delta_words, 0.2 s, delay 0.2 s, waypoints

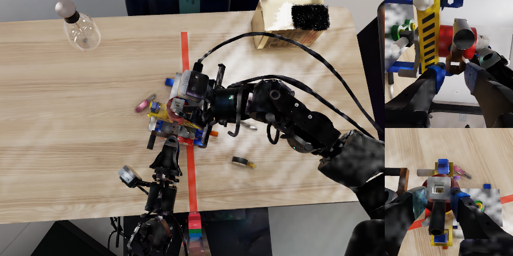R -21 536 168, -75 64 18, 24 1 97, 24. L -37 581 104, 18 1 98, -5 -100 2, 22. Camera 750, 1 98 22, 100 -1 0

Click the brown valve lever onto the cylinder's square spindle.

R right 1 down 1 away 2 tipaway 0 close 24 L left 1 away 5 tipaway 0 close 22
